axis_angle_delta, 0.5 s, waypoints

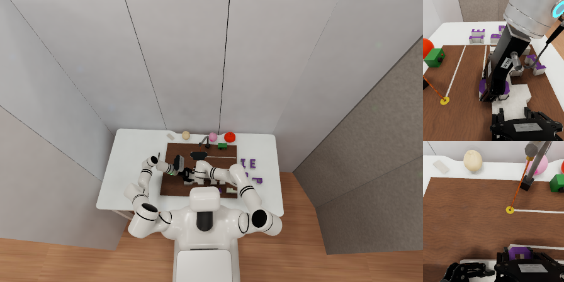R 405 50 59, 38 4 -92, 5 -100 -2, 40. L 347 105 57, 3 -66 -75, -100 -4 -1, 44. Camera -140 -18 1452, 48 0 -88, 3 -100 1

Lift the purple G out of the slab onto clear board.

right position: 0.3 0.0 1.7; rotation: 0.32 -0.94 0.11 0.4; gripper: 2.9
left position: -0.2 0.7 -0.9; rotation: 0.98 0.19 0.09 1.6; gripper: 4.4
